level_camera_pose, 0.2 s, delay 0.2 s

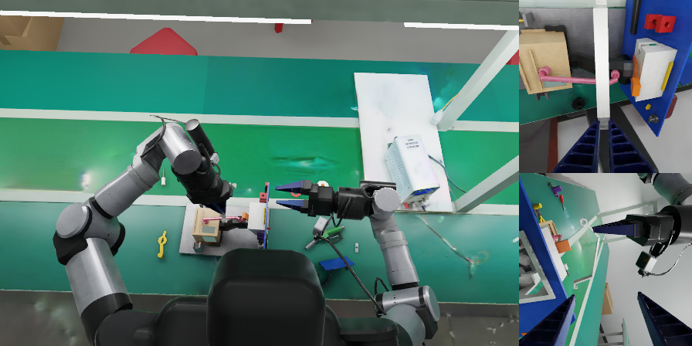R 67 962 363, -99 11 7, -9 -98 20, 69. L -93 983 328, 30 94 -18, 95 -31 -2, 11. Camera 1227, 1 91 41, 100 -1 0
R517740341401511507491402520069 L477746332530594482595469498011

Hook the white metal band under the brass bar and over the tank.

R517740341401511507491402520070 L466751328514597482599485495000
